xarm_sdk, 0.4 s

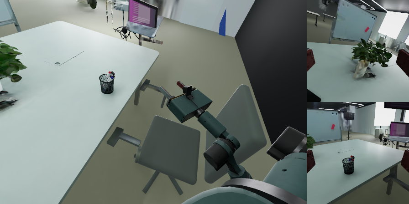R 539 -406 322, 100 3 3, 3 -100 -3, 86. L 593 425 356, 100 1 3, 0 -95 32, 86. Base. Head -37 49. Camera 248 -32 662, 51 -52 -69, -57 -80 18
right.set_servo_cartesian([538.8, -406.5, 321.7, -41.5, -87.3, -136.7])
right.set_gripper_position(850)
left.set_servo_cartesian([593.0, 425.4, 355.7, 85.4, -71.5, 95.0])
left.set_gripper_position(850)
base.move(0.0, 0.0, 0.0)
head.move(-37.1, 48.7)

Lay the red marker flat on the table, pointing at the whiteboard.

right.set_servo_cartesian([538.8, -406.4, 321.7, -43.0, -87.3, -135.3])
base.move(18.8, -6.2, 1.5)
head.move(-37.0, 48.7)
